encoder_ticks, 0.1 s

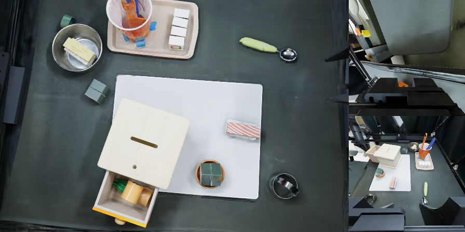R joints -27 36 41 -48 -18 -16, 39 -273 178, 0 76 -65, 100 0 0, 74. L joints -51 124 89 -38 -25 53, -298 125 56, 2 -50 -86, 24 84 -48, 8. Camera -118 4 705, 13 2 -99, 7 -100 -1
1746,2457,2514,1503,1843,1867,74,1464,3454,3063,1614,1764,2653,8

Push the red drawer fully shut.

1746,2457,2514,1503,1843,1867,74,1464,3452,3061,1614,1767,2653,8
